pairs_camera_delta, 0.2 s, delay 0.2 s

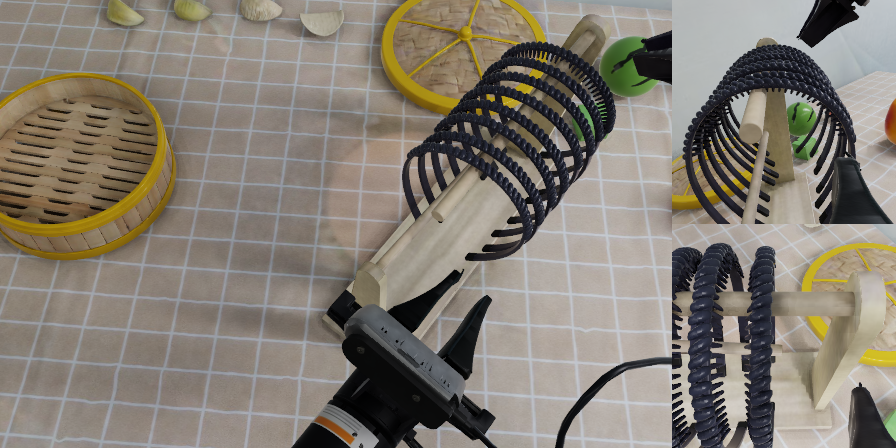R 289 -154 693, -60 -13 79, 63 -68 37, 18. L 99 58 595, 62 -67 41, 76 64 -10, 23. Camera 753, 0 -50 -86

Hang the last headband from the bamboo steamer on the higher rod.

R: position x=+12 y=+5 z=-16 rotation rx=+1.0 ry=+0.4 rz=+0.3 grip=+1 | L: position x=-2 y=+3 z=-1 rotation rx=-0.5 ry=-0.3 rz=+0.5 grip=+1
